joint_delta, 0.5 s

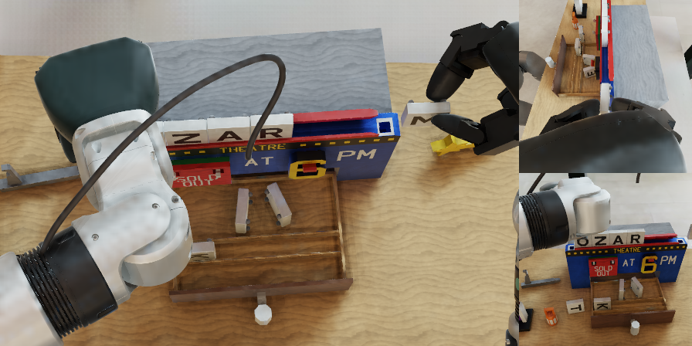R joints -61 -36 5 32 -35 26 56, 408 -159 241, -6 73 -68, 100 8 0, 12, tips -25 70 123, -25 90 121, -58 39 54. L joints -104 36 -90 14 -32 77 -7, 387 94 237, 2 -8 -100, 100 9 1, 9, tips 12 73 123, 10 84 121, 46 35 50. Camera 144 -8 880, 31 0 -95, 2 -100 0

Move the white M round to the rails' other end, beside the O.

R476511514434480593538488i500500500 L493500496503492491491517t501497501i501502501
